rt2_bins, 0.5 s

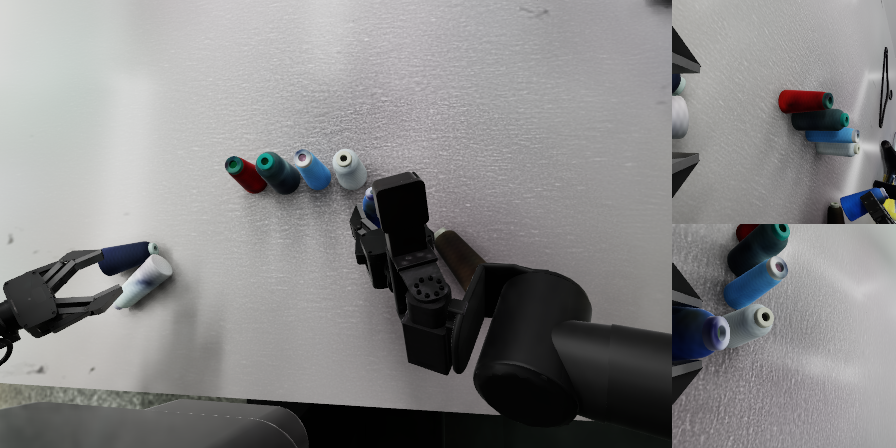R 257 -156 132, 65 30 -70, 27 -95 -15, 39. L 170 269 115, 49 -67 -57, -80 -60 1, 59. Camera 150 -199 698, 16 17 -97, 1 -98 -17

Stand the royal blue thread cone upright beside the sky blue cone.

0 122 160 127 136 84 141 255 101 155 126 136 133 131 111
